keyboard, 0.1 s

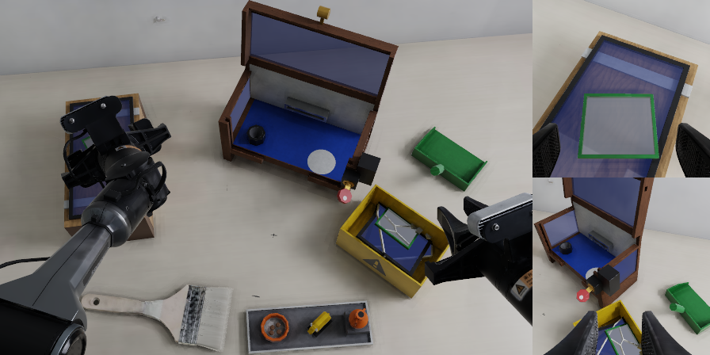R 234 675 289, -32 48 82, 93 1 36, 30. L -245 812 464, -40 66 63, 85 1 52, 81. Camera 950, 0 89 45, 100 0 0

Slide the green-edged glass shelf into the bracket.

L> a1 f4 w1
